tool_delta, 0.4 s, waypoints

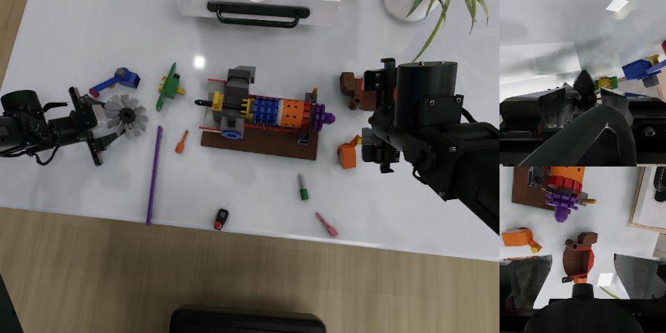R 198 562 240, -7 83 56, -8 -56 82, 69. L -286 746 294, 78 47 41, -31 -27 91, 49. Camera 773, 0 97 24, 100 0 0

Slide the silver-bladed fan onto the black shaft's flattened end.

R500500500500500500501 L502500501500502501460
